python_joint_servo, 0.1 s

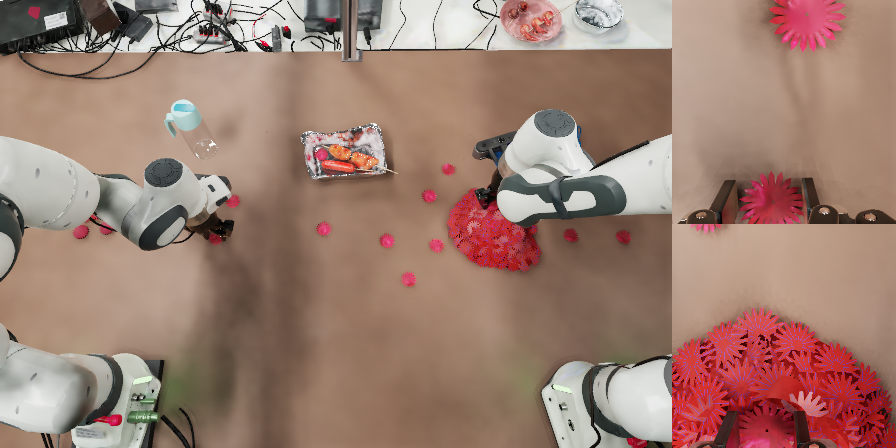R joints 7 14 12 -141 -7 154 6, 452 -359 63, 0 0 -100, 31 -95 0, 35. L joints -15 15 -9 -152 12 167 -29, 374 355 11, 0 0 -100, -8 -100 0, 42. Camera -2 4 1070, 36 3 -93, 2 -100 -2
right.servo_j([0.123, 0.238, 0.207, -2.460, -0.124, 2.694, 0.097])
right.gripper.move(0.035)
left.servo_j([-0.254, 0.265, -0.151, -2.657, 0.210, 2.909, -0.508])
left.gripper.move(0.042)

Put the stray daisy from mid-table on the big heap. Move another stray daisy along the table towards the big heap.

right.gripper.move(0.000)
left.servo_j([-0.250, 0.250, -0.157, -2.669, 0.204, 2.906, -0.504])
left.gripper.move(0.002)
